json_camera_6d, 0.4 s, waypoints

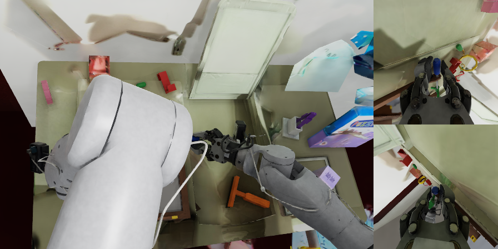R 23 40 928, -82 -29 49, -8 91 40, 19. L -263 46 847, -22 -16 96, 2 -99 -16, 18. Camera 866, 24 -36 -90
{"right": {"position": [0.023, 0.040, 0.928], "rotation": [0.569, -0.289, 0.770, -0.084, 0.911, 0.403], "gripper": 0.019}, "left": {"position": [-0.263, 0.046, 0.847], "rotation": [-0.976, 0.014, -0.216, 0.021, -0.987, -0.162], "gripper": 0.018}}

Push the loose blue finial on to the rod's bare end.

{"right": {"position": [0.023, 0.040, 0.928], "rotation": [0.568, -0.289, 0.771, -0.083, 0.911, 0.403], "gripper": 0.000}, "left": {"position": [-0.247, 0.046, 0.852], "rotation": [-0.978, 0.011, -0.210, 0.023, -0.987, -0.160], "gripper": 0.000}}
